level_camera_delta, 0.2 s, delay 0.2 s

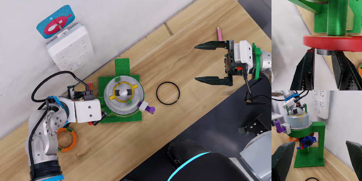R 152 803 237, -100 4 1, 1 1 100, 69. L -135 891 167, 36 83 42, 6 43 -90, 20. Camera 1050, 0 98 21, 100 0 0

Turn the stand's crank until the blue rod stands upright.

R513524515492520492456 L501500501500501500514
